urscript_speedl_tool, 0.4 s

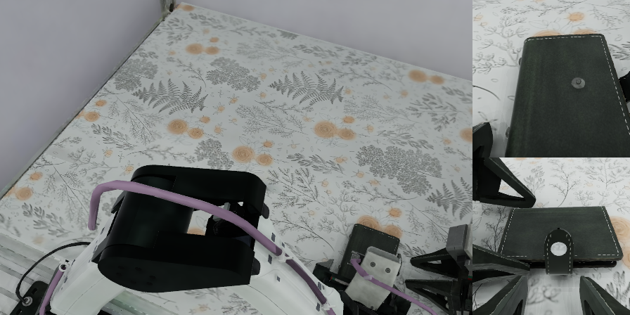R 267 672 309, -84 39 37, 41 3 91, 38. L 186 688 310, 33 47 82, 92 4 -39, 91. Camera 703, 0 78 62, 100 0 0

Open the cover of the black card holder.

speedl(in_tool([-0.040, 0.003, 0.052, 0.00, 0.06, 0.00]), a=5) # right
rq_move(150) # right
speedl(in_tool([0.046, -0.018, -0.068, -0.20, -0.23, -0.19]), a=5) # left
rq_move(16) # left
